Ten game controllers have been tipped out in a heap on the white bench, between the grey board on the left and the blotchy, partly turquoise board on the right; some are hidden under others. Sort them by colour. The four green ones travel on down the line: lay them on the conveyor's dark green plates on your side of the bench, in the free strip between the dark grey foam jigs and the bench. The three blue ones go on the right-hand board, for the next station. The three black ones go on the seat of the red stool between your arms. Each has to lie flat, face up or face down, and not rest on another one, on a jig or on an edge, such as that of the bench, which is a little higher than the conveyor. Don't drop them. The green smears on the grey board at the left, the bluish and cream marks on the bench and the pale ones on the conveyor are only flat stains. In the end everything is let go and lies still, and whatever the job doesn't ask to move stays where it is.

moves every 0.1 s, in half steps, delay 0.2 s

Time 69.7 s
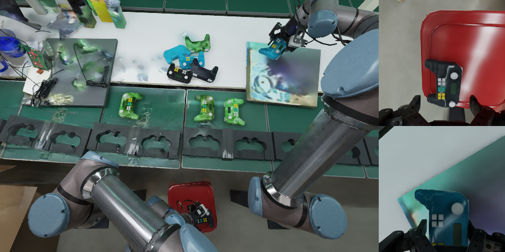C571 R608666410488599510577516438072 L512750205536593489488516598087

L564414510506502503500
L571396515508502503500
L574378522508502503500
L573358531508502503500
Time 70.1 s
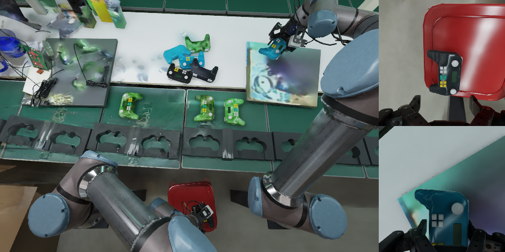C571 R608666410488599510577516438072 L518743206535593491489514598087

L570340539509502505500
L561324550509502505500
L550308560509504505500
L538294572509504505500
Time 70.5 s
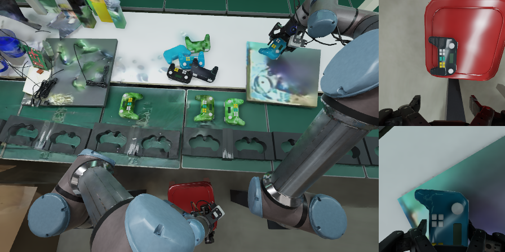C571 R608666410488599510577516438072 L527727209533594494489510599087

L521282580509504507500
L502276591509504507500
L481272597509504507500
L459270604509504507500
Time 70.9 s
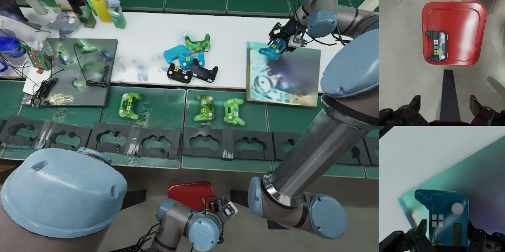C571 R608666410488599510577516438072 L532703217531595497491506599087

L440274607507504507500
L419282608507504507500
L401292608507504507500
L387304604507502507500
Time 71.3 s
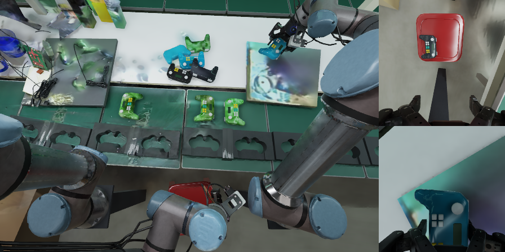C571 R608666410488599510577516438072 L529676229528596501492502600087

L376320599505502507500
L371338592505502505500
L370356582505502505500
L373376573505502505500
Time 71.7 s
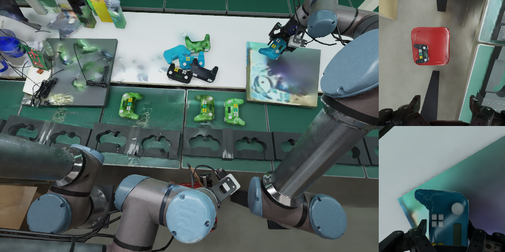C571 R608666410488599510577516438072 L516652241525597503493499600087

L381396562503502504500
L396414552503502504500
L414434540
L437454529
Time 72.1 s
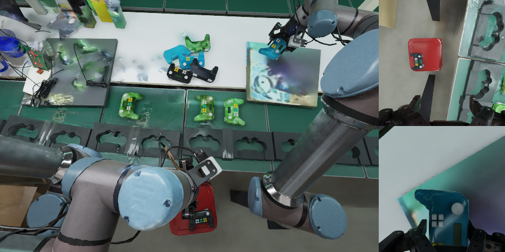C571 R608666410488599510577516438072 L501636250523597504494497600087

L460470517
L477482511
L489490506
L494494503
